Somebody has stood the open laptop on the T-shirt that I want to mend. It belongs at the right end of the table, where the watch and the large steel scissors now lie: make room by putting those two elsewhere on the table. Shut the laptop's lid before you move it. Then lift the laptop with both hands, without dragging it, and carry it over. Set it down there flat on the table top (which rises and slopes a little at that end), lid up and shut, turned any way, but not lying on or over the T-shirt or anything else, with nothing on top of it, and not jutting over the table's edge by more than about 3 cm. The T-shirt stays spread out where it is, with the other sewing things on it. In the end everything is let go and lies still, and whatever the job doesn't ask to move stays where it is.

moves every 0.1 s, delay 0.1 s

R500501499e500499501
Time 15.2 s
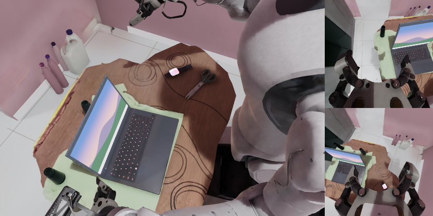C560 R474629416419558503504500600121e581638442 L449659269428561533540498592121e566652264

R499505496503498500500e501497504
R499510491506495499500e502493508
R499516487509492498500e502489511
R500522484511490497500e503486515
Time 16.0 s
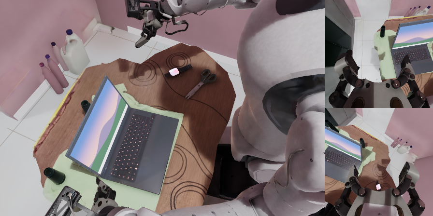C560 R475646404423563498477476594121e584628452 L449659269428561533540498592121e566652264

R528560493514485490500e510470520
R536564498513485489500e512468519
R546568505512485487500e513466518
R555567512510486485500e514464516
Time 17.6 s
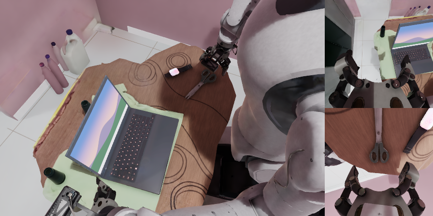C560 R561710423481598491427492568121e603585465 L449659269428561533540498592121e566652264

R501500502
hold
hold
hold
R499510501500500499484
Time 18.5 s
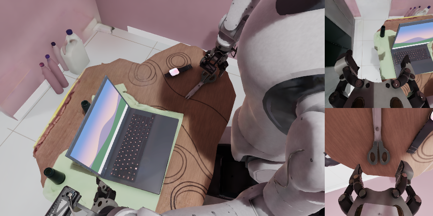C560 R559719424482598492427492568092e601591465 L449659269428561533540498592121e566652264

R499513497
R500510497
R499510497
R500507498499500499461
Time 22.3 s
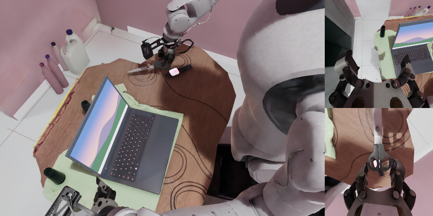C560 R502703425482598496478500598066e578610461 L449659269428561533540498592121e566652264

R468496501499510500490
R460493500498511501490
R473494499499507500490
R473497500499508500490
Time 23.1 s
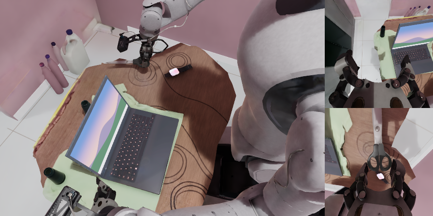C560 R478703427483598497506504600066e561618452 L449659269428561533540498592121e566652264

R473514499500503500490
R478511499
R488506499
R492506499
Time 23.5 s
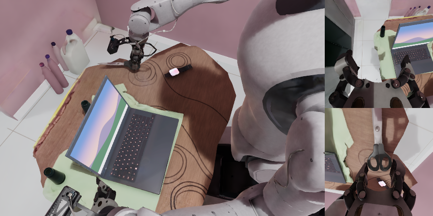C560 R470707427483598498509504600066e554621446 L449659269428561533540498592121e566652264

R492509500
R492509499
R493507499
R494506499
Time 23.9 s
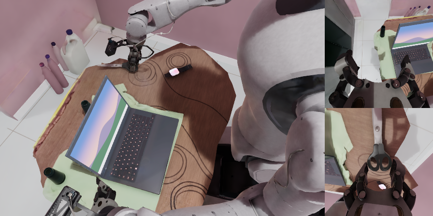C560 R467710427483598498509504600066e551622443 L449659269428561533540498592121e566652264

R495506500
R495506500
R494505500
R495504499
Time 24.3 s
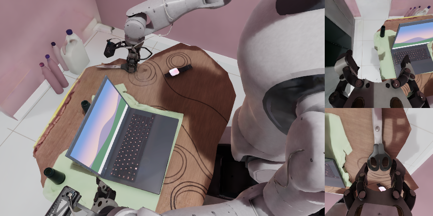C560 R466712427483598498509504600066e550622441 L449659269428561533540498592121e566652264

R497502499
hold
hold
hold
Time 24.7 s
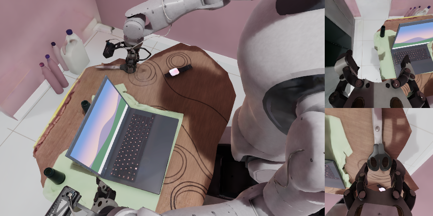C560 R465713427483598498509504600066e549623441 L449659269428561533540498592121e566652264

R500501500500501500519
R500501500500501500519
R500500500500500500515
hold
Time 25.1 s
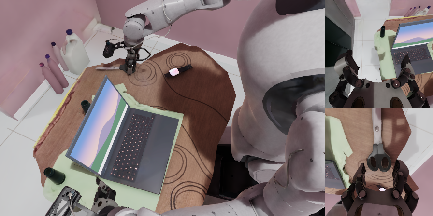C560 R465713427482598498509504599084e549623441 L449659269428561533540498592121e566652264

hold
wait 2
R504486500
R507471499
R516470501501496503500
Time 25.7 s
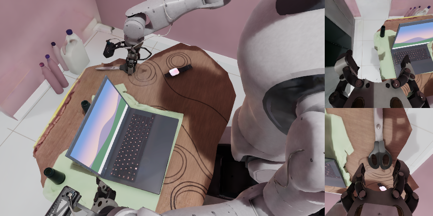C560 R467708426483599498509504600084e552621444 L449659269428561533540498592121e566652264

R524476503501492505500
R525487505501493503500
R528497505502492503492
R532502503502489505492
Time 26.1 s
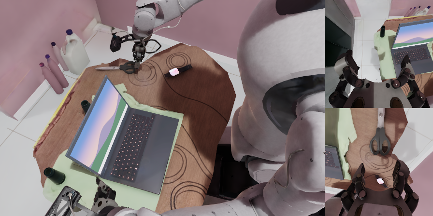C560 R475701426477597497498503600082e562617452 L449659269428561533540498592121e566652264

R536506503502489504495
R538506504502489504494
R538505503502488504495
R538506505502490503500
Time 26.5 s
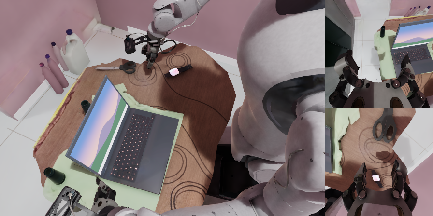C560 R488703427470595495480499598073e574613459 L449659269428561533540498592121e566652264

R537506504502490504494
R539506503502488504495
R539506503502489503500
R537506504502490503495
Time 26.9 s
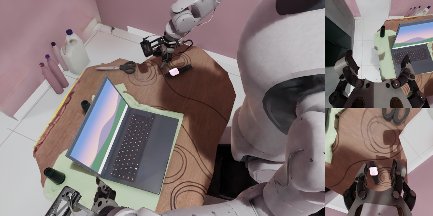C560 R502704427465593492465495594068e585606463 L449659269428561533540498592121e566652264

R534506503502490503495
R531506503502492503500
R524505503501494502500
R520505502500497500500
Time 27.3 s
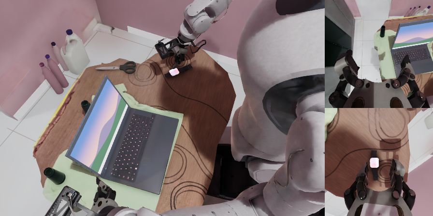C560 R513706428461591489454491589063e592600464 L449659269428561533540498592121e566652264

R516504502
R513503501
R510503501
R509502501
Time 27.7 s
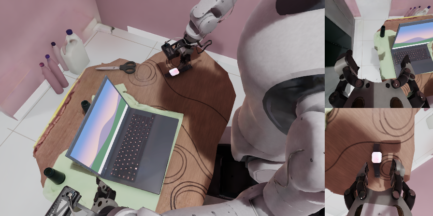C560 R518708428461591489454491588063e595598465 L449659269428561533540498592121e566652264

R508502501
R508502501
R508502500
R507502500
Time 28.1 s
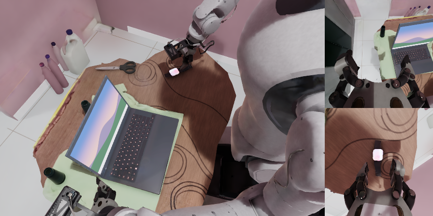C560 R520708428461591489454491588063e595597465 L449659269428561533540498592121e566652264

R504501501
R501501501
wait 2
R496509498
R492518497500501500500
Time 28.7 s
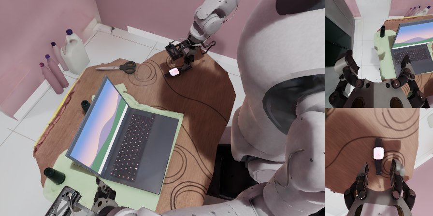C560 R521710429461592489454491588063e595598465 L449659269428561533540498592121e566652264

R491521495500501500495
R492520494500501500495
R494515495
R495511496
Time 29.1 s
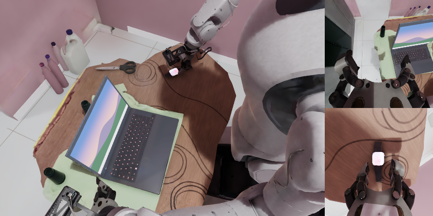C560 R518717427461592490455491589059e591604464 L449659269428561533540498592121e566652264

R496509498
R496509498
R498506499500500500466
R499502499500500500466
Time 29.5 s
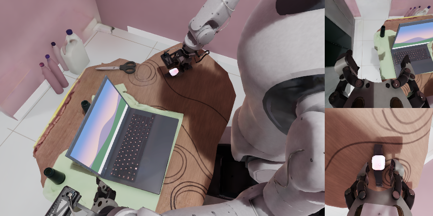C560 R516720427461592490456491589047e590607463 L449659269428561533540498592121e566652264

R500501499500500500478
R500501500500500500489
R500500500500500500489
R500500500500500500489
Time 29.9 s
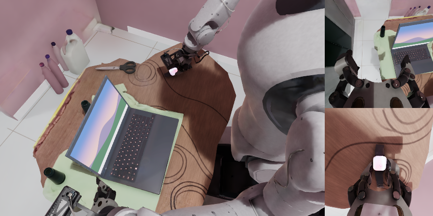C560 R516720427461592490455491589036e590606463 L449659269428561533540498592121e566652264

R498486500
R497472499
R490464501
R486463501
R490477501
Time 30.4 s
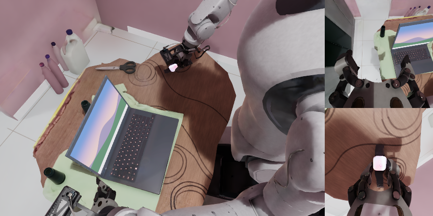C560 R515709426462592490455492589036e592603464 L449659269428561533540498592121e566652264

R494491501
R499498501
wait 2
R485497499499505500490
R470496496499509499490
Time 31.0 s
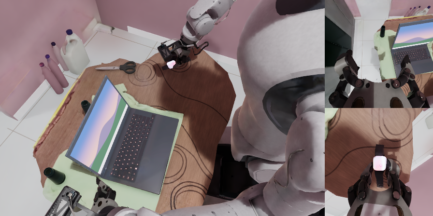C560 R512707426462592491458492590036e591602464 L449659269428561533540498592121e566652264

R472495495499506501490
R472495493498507501490
R468496496499510499490
R459493492498511500490
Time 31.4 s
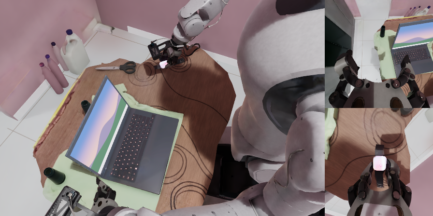C560 R501706425462593495470493595036e585608462 L449659269428561533540498592121e566652264

R470494493498507501490
R471495494499507501490
R468496495499510499490
R460493491498511500490
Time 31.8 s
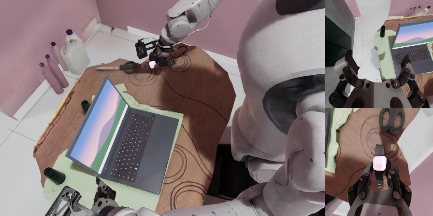C560 R489704424463593498482495598036e577613459 L449659269428561533540498592121e566652264

R471494493498507501490
R472495493498507500490
R468496495499510499490
R459493492498511500490
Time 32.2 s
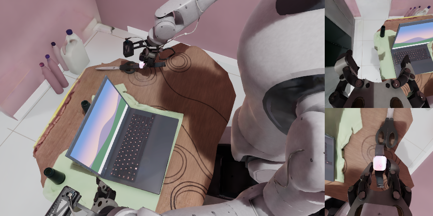C560 R477703422464593502496496600036e568618454 L449659269428561533540498592121e566652264

R471494493498507500490
R472497494499507500490
R468501494499511499490
R461500491498512500490
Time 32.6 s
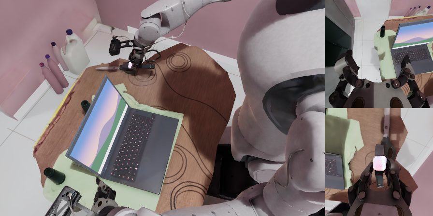C560 R465702421465594505509498600036e558621448 L449659269428561533540498592121e566652264

R473499492498507500490
R476506494499503500490
R474513495499502500490
R473514494499502500490
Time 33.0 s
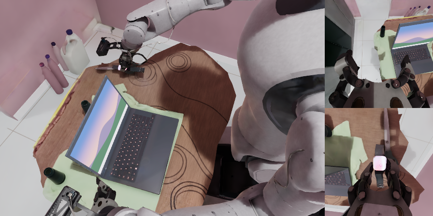C560 R454705419466594506516500599036e548624439 L449659269428561533540498592121e566652264

R477511494
R486505496500501500490
R490505496
R490508497
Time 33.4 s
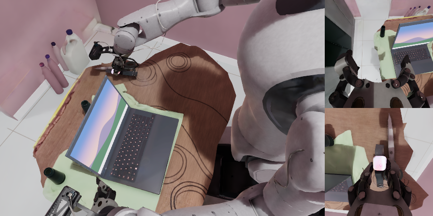C560 R448709417466594506518500598036e542625432 L449659269428561533540498592121e566652264

R491508497
R492506498
R493505498
R494505498
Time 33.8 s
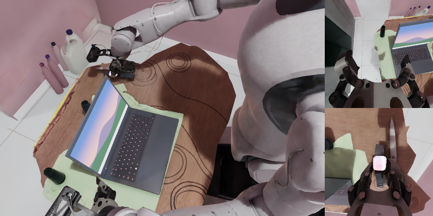C560 R445712417466594506518500598036e539625427 L449659269428561533540498592121e566652264

R495504498
R495504498
R494504499
R496502499
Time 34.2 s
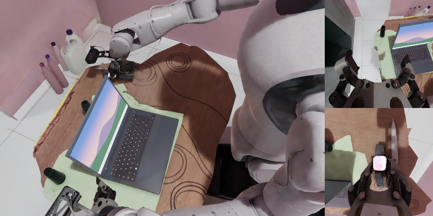C560 R443714416466594506518500598036e538625425 L449659269428561533540498592121e566652264

R498499499
hold
hold
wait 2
R500500500500500501519
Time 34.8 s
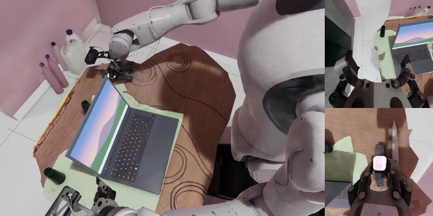C560 R443714416466594506518500598036e537625424 L449659269428561533540498592121e566652264

R500500500500500501519
R501501501500501500515
hold
hold
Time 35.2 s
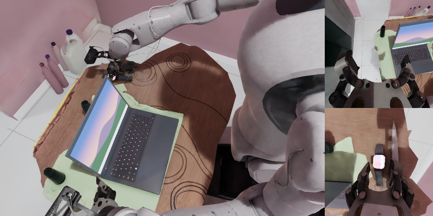C560 R443713417466594506518500598054e537625424 L449659269428561533540498592121e566652264

hold
hold
R500487498496500500500
R499474498491500500500
R493460494487501501514
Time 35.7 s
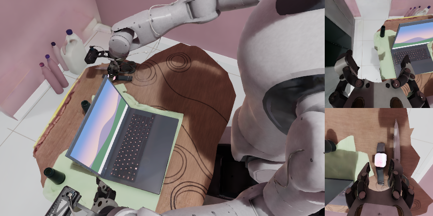C560 R444710414467594500518506598054e538624426 L449659269428561533540498592121e566652264

R488452489485502502514
R482452477484502502525
R479456473484502502518
R479462465484501502527
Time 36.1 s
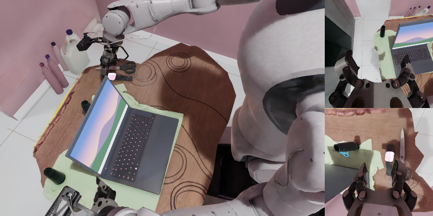C560 R438692406465592480521529594083e537620429 L449659269428561533540498592121e566652264

R481465460483501501518
R486475460488500501517
R488482464493500501509
R491487466494500501505
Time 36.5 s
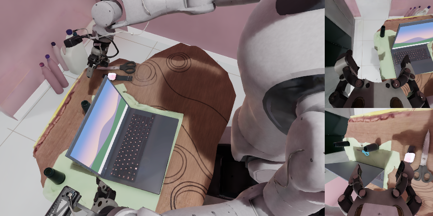C560 R433682391465587465521544587107e533619424 L449659269428561533540498592121e566652264

R492489465494500501508
R493491464494501501507
R494492464495500500500
R496493465495500500507
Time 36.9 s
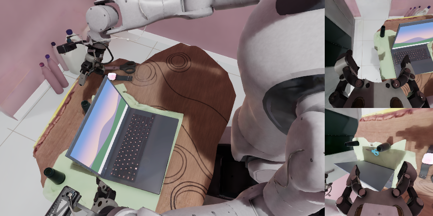C560 R430679378464583458522551583114e531619419 L449659269428561533540498592121e566652264

R496492468495500500507
R496493472495500501505
R497495478496500501500
R499497486
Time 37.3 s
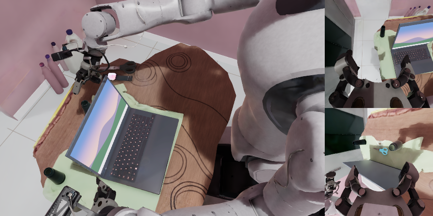C560 R429676366463580453521557579121e529619415 L449659269428561533540498592121e566652264

R502497490
R503496491
R503495491
R503496494
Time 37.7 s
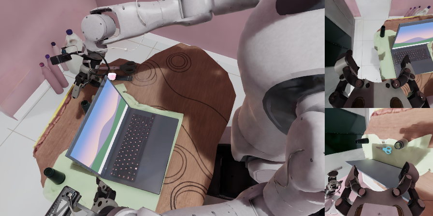C560 R430675362463580452521557579121e529620414 L449659269428561533540498592121e566652264

R502497495
R502497496
R502497495
R502497495
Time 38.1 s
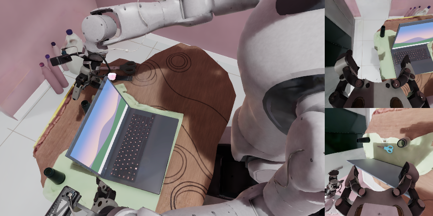C560 R431674360463580452521557579121e530621414 L449659269428561533540498592121e566652264

R501498498
hold
hold
hold
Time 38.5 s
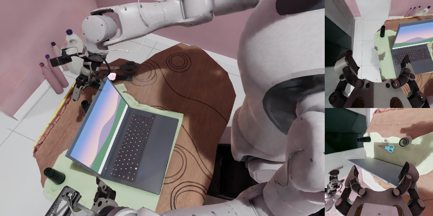C560 R432673359463580452522557579121e531622416 L449660269428561533540497592121e565652263

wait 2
R507497498500501501500 L502503501501501498500
R515495496501502502500 L503507501502501495500
R521494494501502504500 L505512501503502492490
R524494493501502504500 L506514502503503491490e496495476
R530495491500502504500 L505513501503502491486e498493471
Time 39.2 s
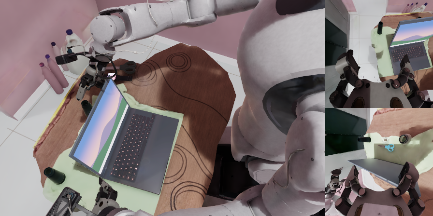C560 R438670358457579456522557579121e536627420 L451663270435566538542490590113e564651261

R535495490501503505500 L506514501502503491491
R535497489501503505500 L506513502502503492494
R536501488 L504511502502502493491e498492477
R538503488 L504511503503502493492e499490471
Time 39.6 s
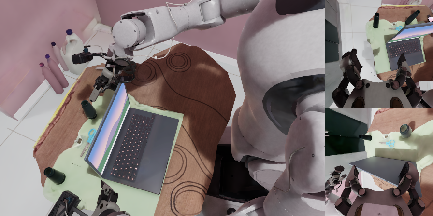C560 R450668355449576459522557579121e546634425 L453668271444571543543481588101e563649253

R539504488 L507514501502503492495
R525503492 L504509501501501495500
R524506492499498498500 L503507501501501495492e498490479
R530509491 L504509502502502493492e497487473
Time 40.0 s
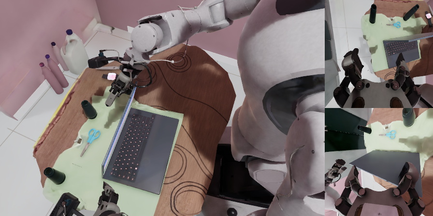C560 R462669352450576458522557579121e553638427 L455671272451574546543475586094e562646245

R537511489499498497500 L507514499501503492495
R525508492 L504509500501501495500
R524511493e522518489 L503507501502501495492e497489482
R529514492e531525482 L504509502503502494492e495485476
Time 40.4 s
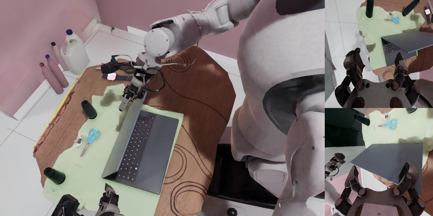C560 R471672350451577459521556580121e560642427 L457675273458576550543468584087e560643239

R538518485498498496500 L506513499501503492495
R526512488498498496500 L504509501501501495500
R522513491498499497500 L502506502501501496492e495489486
R526518491498499498500 L504509502502502494492e492485482
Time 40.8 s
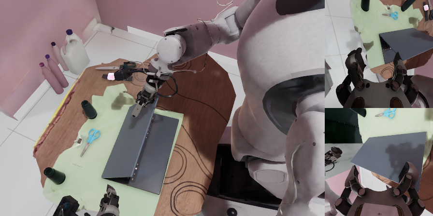C560 R482678347454578457522557579121e570648423 L458678274466578553542462582080e558639233

R533524489499498497500 L506513499502503492495
R522517493500498497500 L503508500501501495500
R519519494499498497500e519507492 L503507501501501495492
R521524494499497497500e523508490 L504509502502502494492e491487488
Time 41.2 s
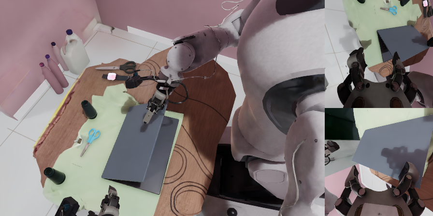C560 R490685344456578456521557579121e577651422 L460682274474579555541457581073e555635229

R528531491498497495500 L505511502503502493495e489484486
R518520493499499496500 L504508498501501495500
R515521495499499496500 L503508500501501495492
R516527494499498497500 L504509502502502493492
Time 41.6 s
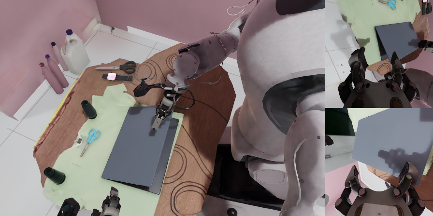C560 R498694342461579453521557579121e585652420 L462686274482579558539451578065e551631227

R519533495499498496500 L505511503503502492495e486490494
R517530495499498496500e515504490 L506513503504503491491e484488494
R513527496499498496500e512504489 L507516499503503489492
R510524496499499496500 L507517502503503489487
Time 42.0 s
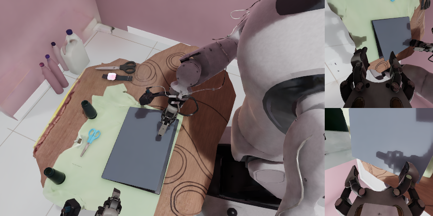C560 R504705340466580451521557579121e589653418 L465691275495578563535442574054e545629227

R508523497499499497500 L506516505504503489491
R505517498 L506515505504503489488e478493506
R504512498 L506514504504503490492e477491505
R503509498500499499500 L505513499502502491492
